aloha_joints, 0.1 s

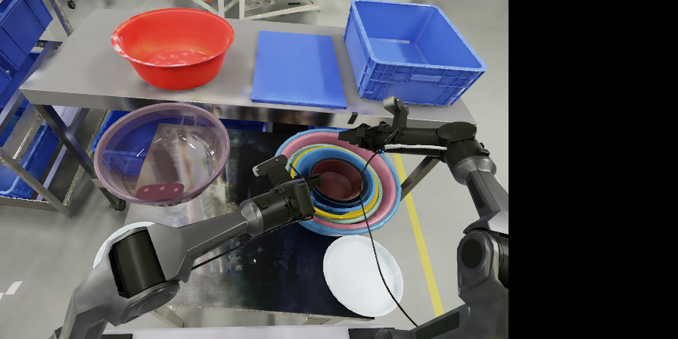R joints -16 99 -81 59 61 -44, 444 -261 222, 56 61 -56, -28 77 57, 41. L joints -61 123 -107 33 58 -98, 345 -103 127, 59 -9 -80, -31 89 -33, 41. Camera -14 8 701, 60 -4 -80, -1 -100 4
[-1.062, 2.142, -1.871, 0.584, 1.016, -1.716, 0.48, -0.287, 1.727, -1.417, 1.025, 1.063, -0.770, 0.48]

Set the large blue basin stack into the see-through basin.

[-1.068, 2.096, -1.883, 0.618, 1.067, -1.727, 0.50, -0.435, 1.821, -1.437, 1.054, 1.062, -0.989, 0.49]
